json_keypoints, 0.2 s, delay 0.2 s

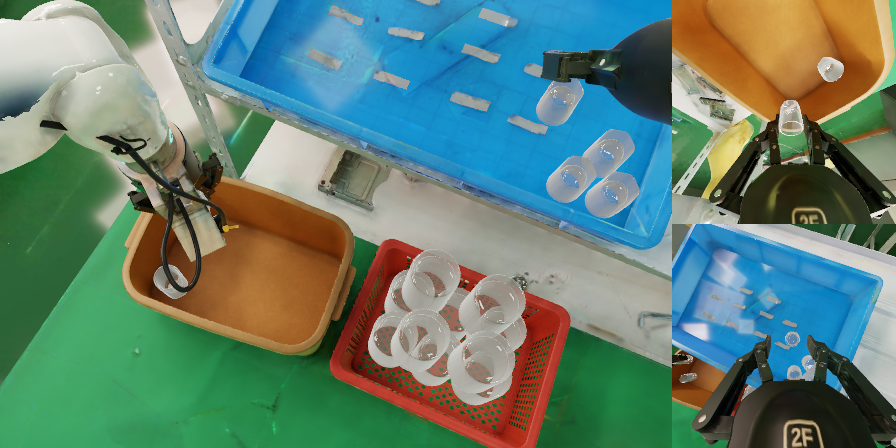R 676 -109 427, 63 19 -76, 34 -94 4, 62. L 493 307 153, 17 14 -97, -75 66 -4, 40. Camera 248 -7 886, 36 13 -92, 35 -94 0
{"right": {"points": [600.6, -131.7, 517.3, 661.7, -70.3, 424.7, 689.6, -147.2, 428.3]}, "left": {"points": [472.4, 290.1, 269.7, 470.4, 327.1, 151.7, 515.6, 287.7, 153.8]}}

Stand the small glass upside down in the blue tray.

{"right": {"points": [561.8, -152.5, 510.8, 618.2, -66.7, 434.0, 651.8, -149.3, 419.6]}, "left": {"points": [460.0, 275.1, 319.3, 470.6, 273.8, 199.3, 485.7, 261.1, 202.5]}}
